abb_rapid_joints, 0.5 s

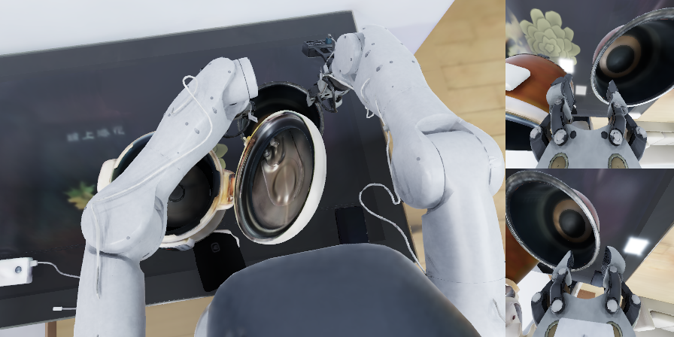R joints 26 -90 -92 -46 96 -9 55, 585 -203 186, 10 19 -98, 10 -98 -18, 53. L joints 0 -91 -2 -40 -6 49 -69, 562 22 188, 14 -2 -99, 17 -99 5, 58. Camera 189 33 1027, 27 -4 -96, -15 -99 0
T_ROB_R: MoveAbsJ [25.8,-89.7,-91.6,-45.6,96.3,-9.3,55.1], vmax, fine, tool0;
T_ROB_R: g_MoveTo 53.3;
T_ROB_L: MoveAbsJ [0.1,-91.2,-2.3,-40.1,-5.5,48.7,-68.8], vmax, fine, tool0;
T_ROB_L: g_MoveTo 58.4;

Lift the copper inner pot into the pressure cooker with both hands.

T_ROB_R: MoveAbsJ [24.0,-89.7,-91.9,-46.0,96.2,-9.7,53.0], vmax, fine, tool0;
T_ROB_R: g_MoveTo 53.5;
T_ROB_L: MoveAbsJ [2.2,-91.0,-2.3,-39.9,-5.5,46.2,-66.9], vmax, fine, tool0;
T_ROB_L: g_MoveTo 51.4;
